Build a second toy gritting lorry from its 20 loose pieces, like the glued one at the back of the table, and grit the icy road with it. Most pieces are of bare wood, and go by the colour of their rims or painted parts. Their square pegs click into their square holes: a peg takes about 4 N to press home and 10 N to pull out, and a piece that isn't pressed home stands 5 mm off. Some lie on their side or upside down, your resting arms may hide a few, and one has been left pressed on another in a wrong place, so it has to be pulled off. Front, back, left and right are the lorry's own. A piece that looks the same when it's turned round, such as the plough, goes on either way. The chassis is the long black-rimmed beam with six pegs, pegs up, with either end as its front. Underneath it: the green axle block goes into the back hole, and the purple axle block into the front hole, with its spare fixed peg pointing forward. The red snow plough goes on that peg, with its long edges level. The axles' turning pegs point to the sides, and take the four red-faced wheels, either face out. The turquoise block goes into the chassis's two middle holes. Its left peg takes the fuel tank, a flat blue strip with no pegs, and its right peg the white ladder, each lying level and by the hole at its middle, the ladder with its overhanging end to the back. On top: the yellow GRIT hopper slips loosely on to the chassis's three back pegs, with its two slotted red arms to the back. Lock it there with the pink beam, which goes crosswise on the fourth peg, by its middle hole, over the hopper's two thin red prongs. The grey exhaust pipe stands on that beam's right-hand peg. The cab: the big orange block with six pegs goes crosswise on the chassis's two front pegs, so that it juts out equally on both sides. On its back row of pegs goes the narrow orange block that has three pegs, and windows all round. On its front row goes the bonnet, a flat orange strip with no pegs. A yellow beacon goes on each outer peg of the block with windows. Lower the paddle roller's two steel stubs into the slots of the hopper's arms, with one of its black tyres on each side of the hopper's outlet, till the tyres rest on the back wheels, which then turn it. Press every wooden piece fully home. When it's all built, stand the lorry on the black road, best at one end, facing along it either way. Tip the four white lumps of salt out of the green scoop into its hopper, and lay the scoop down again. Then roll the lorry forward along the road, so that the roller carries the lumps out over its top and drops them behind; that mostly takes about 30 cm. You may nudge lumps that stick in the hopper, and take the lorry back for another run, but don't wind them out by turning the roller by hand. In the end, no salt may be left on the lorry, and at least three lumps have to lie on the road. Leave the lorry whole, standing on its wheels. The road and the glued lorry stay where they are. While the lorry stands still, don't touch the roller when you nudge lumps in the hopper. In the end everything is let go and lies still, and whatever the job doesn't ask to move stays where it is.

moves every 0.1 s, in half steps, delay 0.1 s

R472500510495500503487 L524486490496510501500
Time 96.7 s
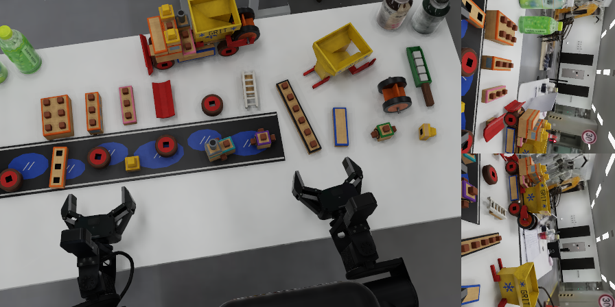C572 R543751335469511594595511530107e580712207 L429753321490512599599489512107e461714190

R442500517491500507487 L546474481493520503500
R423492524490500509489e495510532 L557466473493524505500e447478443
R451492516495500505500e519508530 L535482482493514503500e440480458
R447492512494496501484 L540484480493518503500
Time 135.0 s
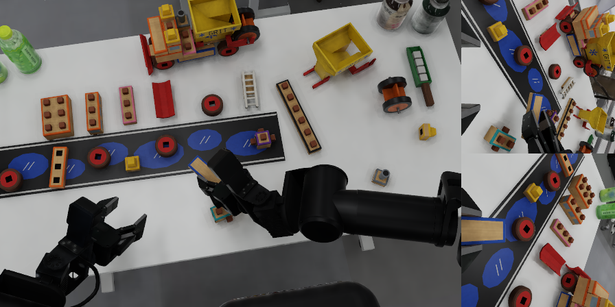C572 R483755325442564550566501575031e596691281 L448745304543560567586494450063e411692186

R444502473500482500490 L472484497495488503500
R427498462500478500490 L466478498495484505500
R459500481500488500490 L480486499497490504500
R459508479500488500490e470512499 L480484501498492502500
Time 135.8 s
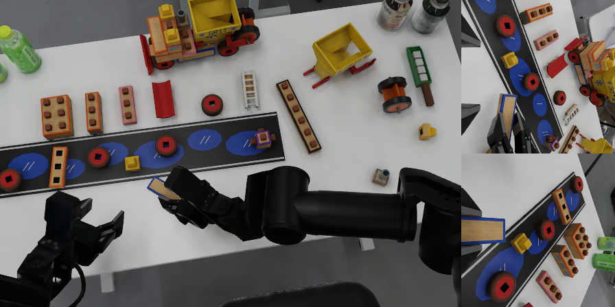C572 R461758315432564536546500589031e580693283 L436739303528568568594496466063e411692185

R450548472500486500490 L467474503497486504500
R469532481500492500490 L477480506499490504500
R481536483498494498490 L475482502497490504500
R482540487500494498490 L469478501495488503500
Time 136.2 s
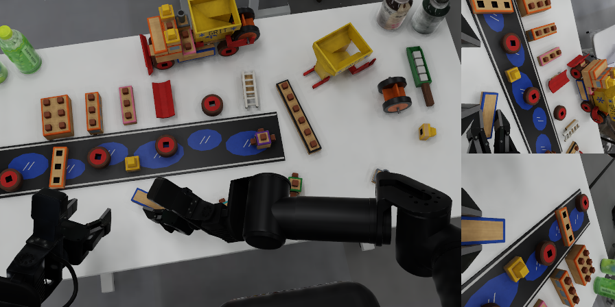C572 R455765312430564531540500591031e573695282 L432736303521570568596497473063e412693185

R481540483500494500490 L469476503497488504500
R490528486 L479482505500492502500
R495518491 L481486503500492502500
R497512493 L481486503497492504500
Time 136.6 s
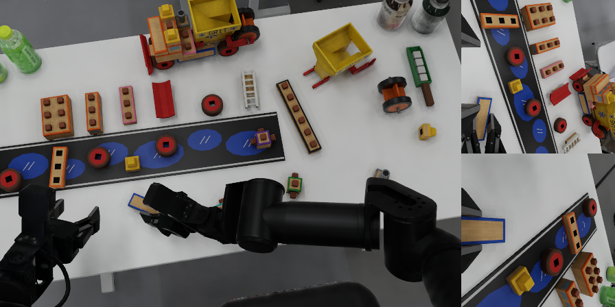C572 R452771311429564529538500592031e569696281 L426732302515573567598498480063e413695188

R497510493 L483486503500492502500
R499510492 L485484504500494502500
R499510492 L488490500498494502500
R497510491 L487488504500494502500
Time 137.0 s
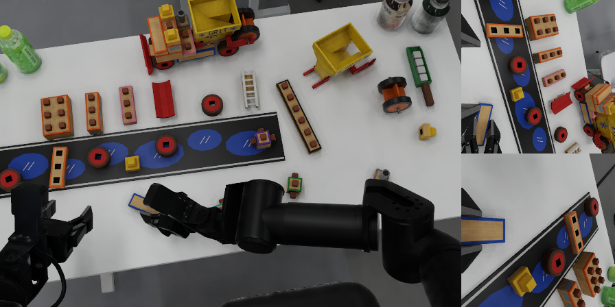C572 R452772311429564530538500592031e568697280 L423731302511574566599499484063e414696190

R497510493 L487488504500494502500e487490504
R497508493 L489490502e482484501
R499506494 L488498502
R499504492 L496502499
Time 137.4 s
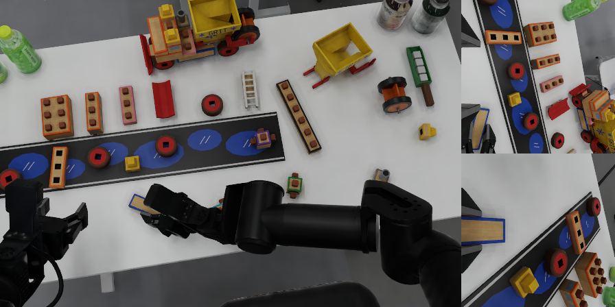C572 R452773311429564530538500592031e568697280 L421728302508574566599500487063e412695191

R497502491
R497502491
R499502494
R498500498
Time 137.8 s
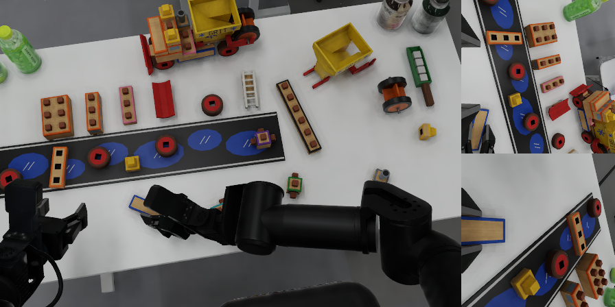C572 R452773310429564529538500593031e567697280 L421729302508575566599500487063e412695191

hold
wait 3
R500500500500500500514 L523504498508498503500
R500500500500500500511 L545506495513496506500
R504496499500500500509 L567514489513498504500
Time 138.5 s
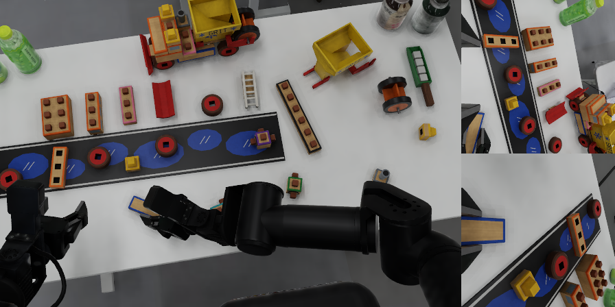C572 R452773310429564529538500593039e568697280 L424729303504571570599504490063e415696188

R507494497 L564512490515498505500
R530478491 L563512488515498505500
R549462486 L563514486513498504500
R538468492 L544512489506498503500
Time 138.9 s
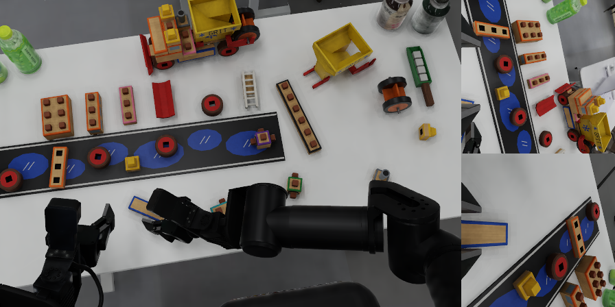C572 R455770307429564529537500593040e572697280 L434730302499563578599510493063e421698181

R538472514500508500500 L544510489506498503500
R554470529500516500500 L547504496513498506500e510492477
R546476528502514500500 L546508491508500501500e505492481
R539486537502518500500 L540512488506500501500
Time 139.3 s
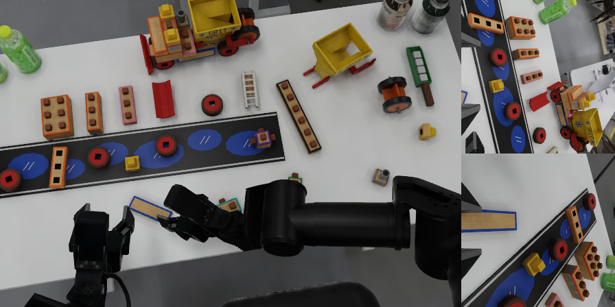C572 R465764310431564534544500590040e582695281 L443732301495557582599514497063e424697176

R540494551500526500500 L537504494512498504500
R545496558500528500500 L546510491508500503500
R543496558500526500500e519510483 L544512491508498503500
R545496560500528500500e517512483 L544508493512498504500
